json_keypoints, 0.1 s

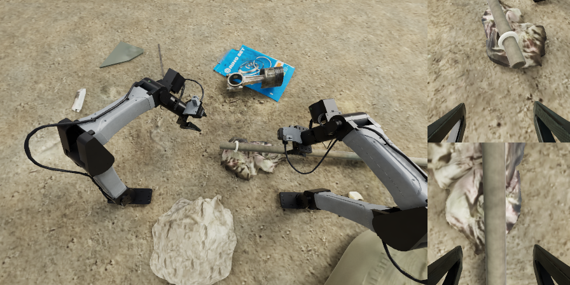R 231 -299 129, 1 36 -93, 100 -5 -1, 73. L 317 68 162, -22 -73 -65, -96 28 1, 71. Camera 51 0 722, 30 2 -96, 2 -100 -1
{"right": {"points": [230.4, -343.2, 240.7, 184.7, -297.0, 129.6, 277.6, -301.9, 128.3]}, "left": {"points": [343.0, 155.2, 239.9, 273.1, 80.9, 161.9, 360.9, 55.3, 161.2]}}

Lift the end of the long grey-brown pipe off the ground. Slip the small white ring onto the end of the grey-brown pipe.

{"done": true}
